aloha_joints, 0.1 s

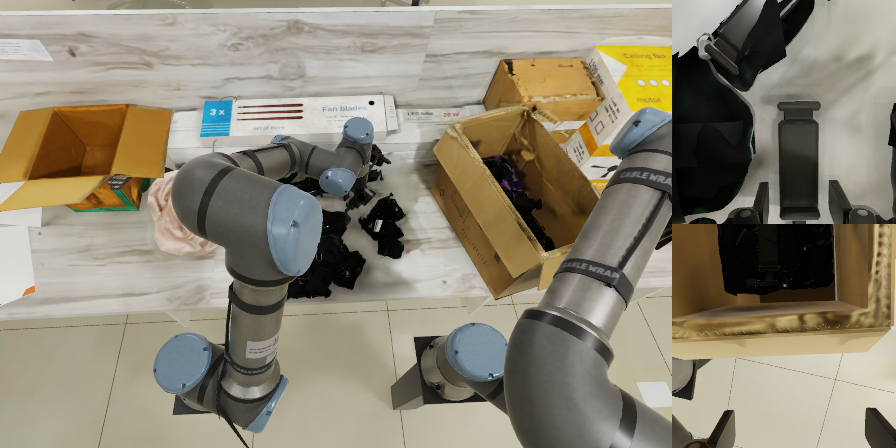R joints -130 -70 -102 -104 90 -54, 154 -604 340, -9 6 -99, 23 -97 -8, 88. L joints -115 -119 -100 -51 90 14, 496 -80 24, 0 -1 -100, -63 -77 0, 44. Camera -150 11 1007, 50 -3 -87, -4 -100 2
[-2.012, -2.069, -1.750, -0.889, 1.570, 0.242, 0.50, -2.276, -1.221, -1.784, -1.814, 1.567, -0.939, 1.00]

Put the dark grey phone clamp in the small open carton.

[-2.011, -2.077, -1.755, -0.880, 1.570, 0.242, 0.50, -2.276, -1.221, -1.784, -1.814, 1.567, -0.939, 1.00]
